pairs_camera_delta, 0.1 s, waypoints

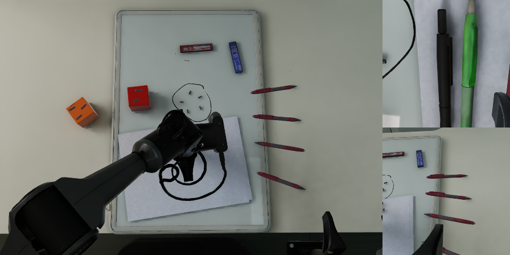R 284 158 577, -4 -73 68, 100 0 7, 100. L -17 53 817, -1 19 98, 15 97 -19, 9. Camera 865, 1 -20 -98

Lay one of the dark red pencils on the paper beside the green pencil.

R: position x=+0 y=+0 z=+0 | L: position x=+1 y=+5 z=+10 rotation rx=+0.0 ry=+0.2 rz=+0.5 grip=-9
